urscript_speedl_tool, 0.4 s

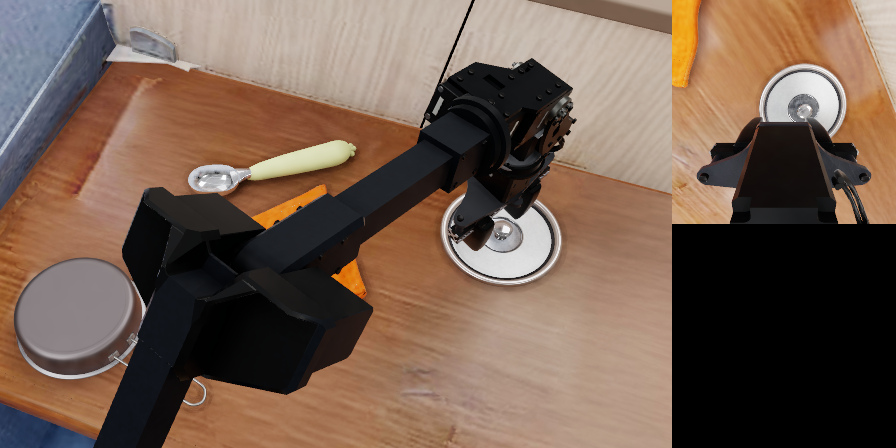R 129 559 403, -1 99 13, 77 -7 63, 40. Camera 614, 0 81 58, 100 0 0

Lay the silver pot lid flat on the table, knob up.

speedl(in_tool([-0.005, 0.034, 0.017, -0.05, -0.12, 0.04]), a=5)
rq_move(73)
